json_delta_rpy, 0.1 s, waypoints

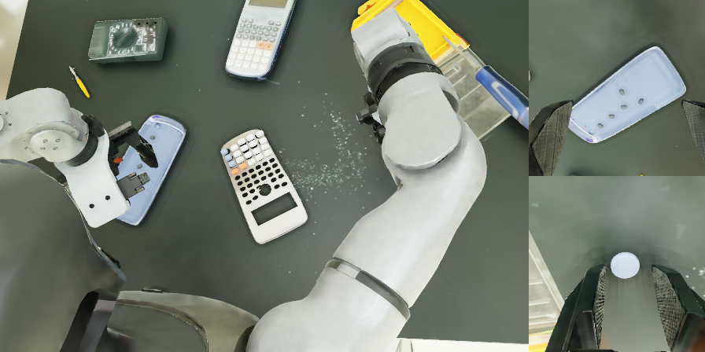R 307 -189 12, -1 1 -100, -44 90 1, 31. L 214 152 90, -1 0 -100, -50 87 1, 79. Camera 10 -214 702, 32 27 -91, 9 -96 -25

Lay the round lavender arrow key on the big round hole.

{"right": {"position": {"x": 0.1, "y": -1.0, "z": -0.8}, "rotation": {"roll": -0.8, "pitch": 0.0, "yaw": -0.1}, "grip": 0.16}, "left": {"position": {"x": -0.4, "y": -0.4, "z": 1.0}, "rotation": {"roll": -0.1, "pitch": -0.1, "yaw": -0.2}}}
